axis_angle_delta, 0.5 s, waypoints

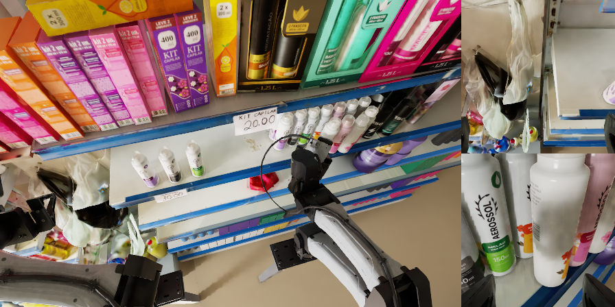R 253 -353 86, 69 -68 -26, -70 -71 0, 63. L 190 388 253, 83 0 -56, 1 -100 1, 98. Camera -81 18 707, 53 -14 -84, -25 -97 0

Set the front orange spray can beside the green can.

right position: 0.2 -1.1 -0.1; rotation: 0.64 0.41 -0.65 0.8; gripper: 6.3
left position: 0.0 0.0 0.0
